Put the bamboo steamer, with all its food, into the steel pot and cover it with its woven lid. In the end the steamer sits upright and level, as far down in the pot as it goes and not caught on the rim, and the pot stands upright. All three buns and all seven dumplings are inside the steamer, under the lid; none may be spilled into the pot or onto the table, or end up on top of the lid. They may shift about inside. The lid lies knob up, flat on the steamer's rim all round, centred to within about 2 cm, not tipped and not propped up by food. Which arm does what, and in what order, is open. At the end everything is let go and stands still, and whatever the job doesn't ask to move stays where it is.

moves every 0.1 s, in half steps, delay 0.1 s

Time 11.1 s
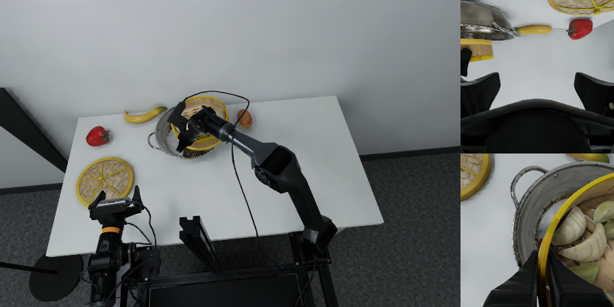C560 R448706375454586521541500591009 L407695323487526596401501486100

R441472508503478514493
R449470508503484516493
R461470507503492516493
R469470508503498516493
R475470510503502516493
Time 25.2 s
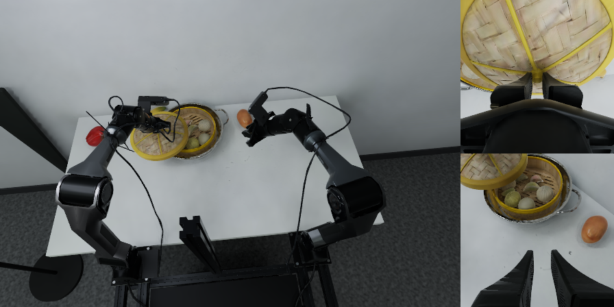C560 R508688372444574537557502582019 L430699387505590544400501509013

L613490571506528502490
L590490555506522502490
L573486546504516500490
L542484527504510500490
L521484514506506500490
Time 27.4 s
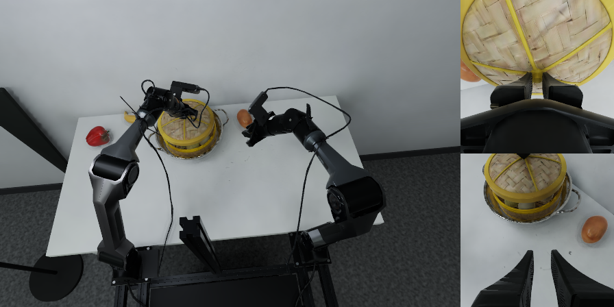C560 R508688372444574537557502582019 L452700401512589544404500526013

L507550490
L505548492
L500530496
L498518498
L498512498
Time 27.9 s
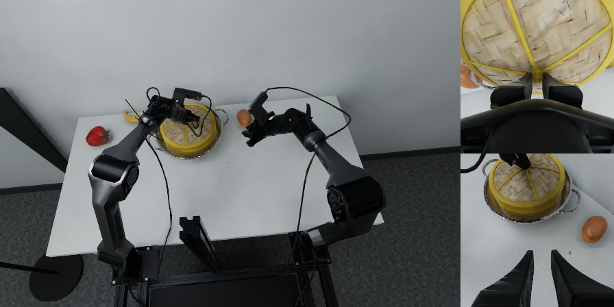C560 R508688372444574537557502582019 L453706400512588546404499528013

L498512496
L498512496
L498510496
L498508498
L500504500
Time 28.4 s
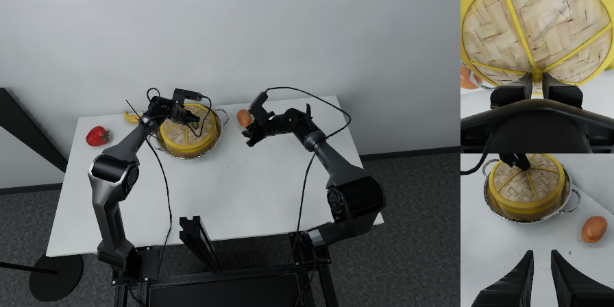C560 R508688372444574537557502582019 L453706400512588546404499527013

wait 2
L500502500500500500522
L500502500500500500522
L500502500500500500516
hold
L498504498
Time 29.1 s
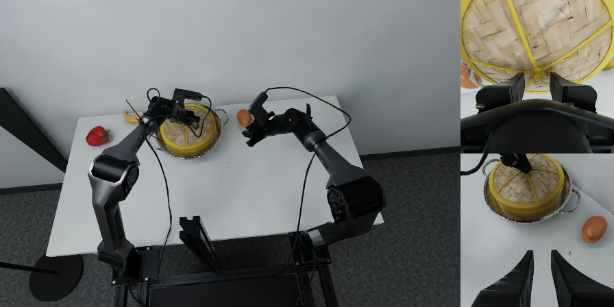C560 R508688372444574537557502582019 L453706400512588546404499527033

L500504498
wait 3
L496482494
L497458490
L489436463506502496500
L480418440517506493500
L475422428523508492500
L477434430525508492500
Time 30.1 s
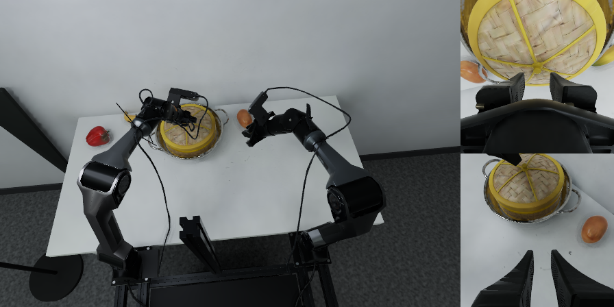C560 R508688372444574537557502582019 L451696391515585551404499529033

L485460457517506493500
L491478481510502497500
L496490498
L498494500
L498494500
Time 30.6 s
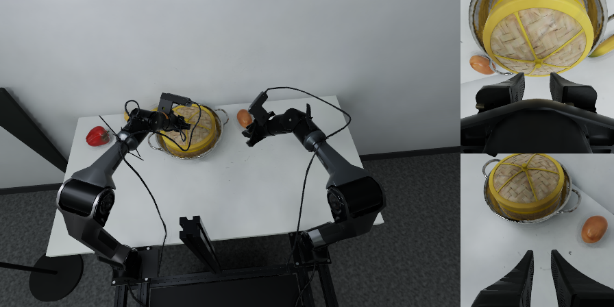C560 R508688372444574537557502582019 L449691386518581556405499531033

L498494500
L498494502
L498496502
hold
hold
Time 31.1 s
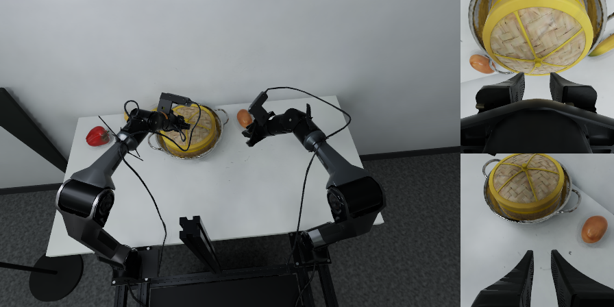C560 R508688372444574537557502582019 L449691386518580557405499531033

hold
hold
hold
hold
hold
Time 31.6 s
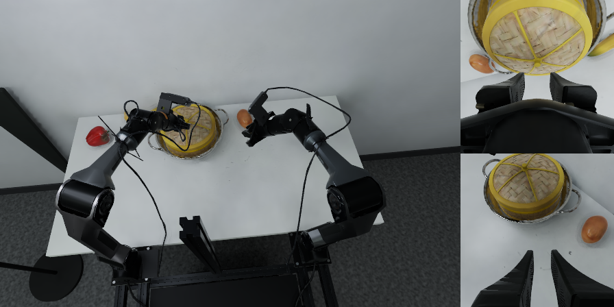C560 R508688372444574537557502582019 L449691386518580557405499531033

hold
hold
hold
hold
hold
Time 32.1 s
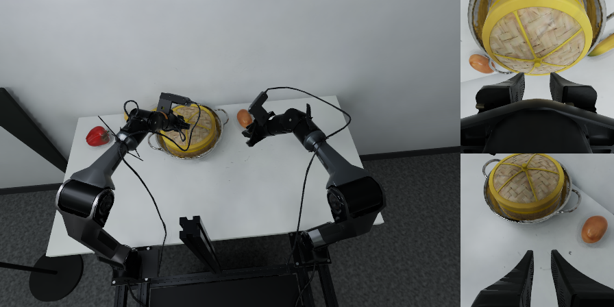C560 R508688372444574537557502582019 L449691386518580557405499531033

done
